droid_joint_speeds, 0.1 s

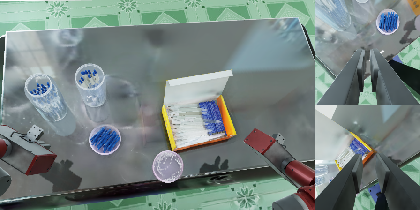R joints 114 -99 71 101 -9 -93 -119, 436 -365 145, 56 5 -83, -56 -71 -43, 21. L joints -113 -100 128 -94 -11 99 -8, 473 199 138, 20 -26 -94, -58 -81 10, 8. Camera 284 1 883, 35 -14 -92, -11 -99 11

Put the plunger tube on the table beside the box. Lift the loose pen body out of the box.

[0.87, -0.36, 0.44, -1.25, 0.01, -0.18, 1.00, 0.74, -0.18, -0.28, 0.27, 0.95, 0.01, -1.04, 0.50, 0.90]
